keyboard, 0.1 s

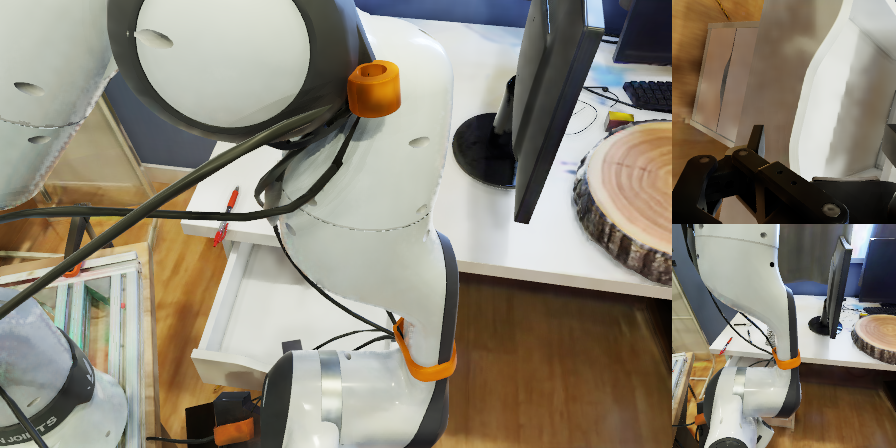R -59 774 348, -14 68 72, -13 -73 67, 88. Camera 745, 0 77 64, 100 0 0

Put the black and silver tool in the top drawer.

> a4 r7 w18 k3 x9
